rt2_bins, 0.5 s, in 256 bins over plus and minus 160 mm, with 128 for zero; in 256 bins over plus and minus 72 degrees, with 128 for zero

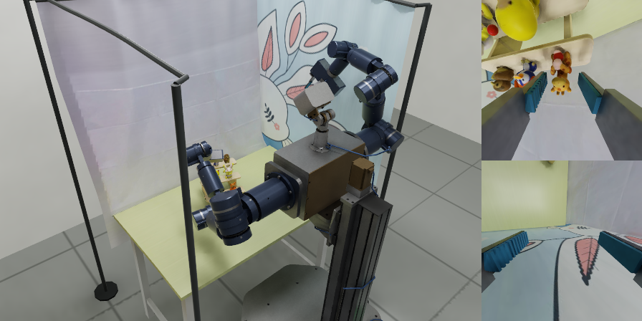R 378 -398 491, 55 1 -84, 84 1 55, 92. L 621 62 189, 60 -38 -71, 54 84 0, 41. Camera -773 1010 1345, 63 -53 -56, -64 -77 0

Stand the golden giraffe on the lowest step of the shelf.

0 128 128 128 128 128 128 1 132 125 117 128 128 127 255
